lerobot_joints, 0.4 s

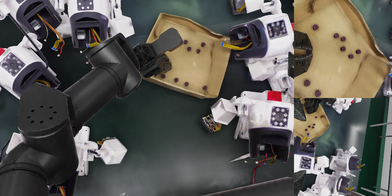R joints 19 -9 -26 -154 18 72 58, 378 -329 356, 78 22 -58, 28 -96 1, 95. L joints -54 3 -94 -40 40 21 -20, 490 -74 18, 21 -47 -86, -95 -31 -6, 7. Camera 169 44 996, 21 -4 -98, -16 -99 0
{"right_j1.pos": 18.8, "right_j2.pos": -8.6, "right_j3.pos": -26.3, "right_j4.pos": -154.4, "right_j5.pos": 17.6, "right_j6.pos": 72.3, "right_j7.pos": 58.2, "right_grip.pos": 100, "left_j1.pos": -53.9, "left_j2.pos": 2.7, "left_j3.pos": -94.0, "left_j4.pos": -39.7, "left_j5.pos": 39.7, "left_j6.pos": 21.0, "left_j7.pos": -19.9, "left_grip.pos": 8}

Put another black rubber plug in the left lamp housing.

{"right_j1.pos": 18.8, "right_j2.pos": -8.6, "right_j3.pos": -26.3, "right_j4.pos": -154.4, "right_j5.pos": 17.6, "right_j6.pos": 72.3, "right_j7.pos": 58.2, "right_grip.pos": 100, "left_j1.pos": -57.0, "left_j2.pos": 10.2, "left_j3.pos": -93.2, "left_j4.pos": -55.9, "left_j5.pos": 42.7, "left_j6.pos": 29.5, "left_j7.pos": -15.8, "left_grip.pos": 4}
